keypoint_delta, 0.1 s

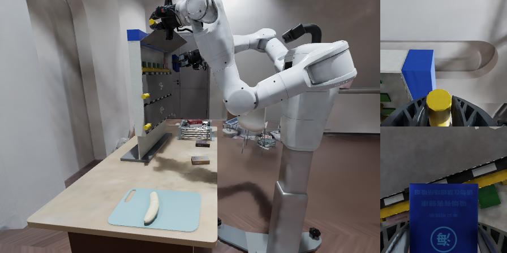R -84 -57 1231, -92 33 21, -32 -30 -90, 55. L -146 -190 852, -77 1 64, 0 -100 0, 20. Camera 447, 0 27 96, 100 0 0

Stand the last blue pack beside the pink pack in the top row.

R496501505488471494502493500 L500500500500505500500496500
